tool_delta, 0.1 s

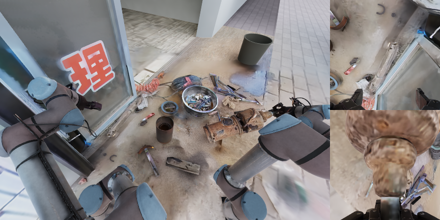R 791 740 643, -18 76 63, -39 -64 66, 26. L -381 562 496, 2 87 49, -100 1 3, 87. Camera 981, 2 75 66, 100 -3 0

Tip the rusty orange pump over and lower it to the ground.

R478457542495512511474
